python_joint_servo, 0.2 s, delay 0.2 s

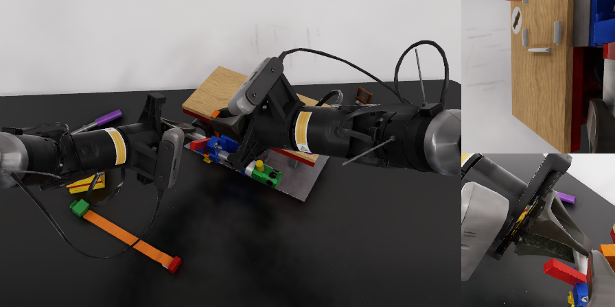R joints 31 105 -62 -58 -30 43, 395 40 167, 50 78 -38, 85 -52 5, 13. L joints -12 110 -53 63 -36 46, 433 104 98, 60 -65 -47, -42 25 -87, 11. Camera 14 19 567, 62 2 -78, -1 -100 -3
right.servo_j([0.546, 1.838, -1.089, -1.021, -0.532, 0.754])
right.gripper.move(0.013)
left.servo_j([-0.208, 1.920, -0.929, 1.105, -0.630, 0.795])
left.gripper.move(0.011)

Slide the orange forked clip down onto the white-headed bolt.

right.servo_j([0.535, 1.871, -1.101, -1.009, -0.581, 0.755])
right.gripper.move(0.000)
left.servo_j([-0.217, 1.921, -0.928, 1.113, -0.646, 0.795])
left.gripper.move(0.000)
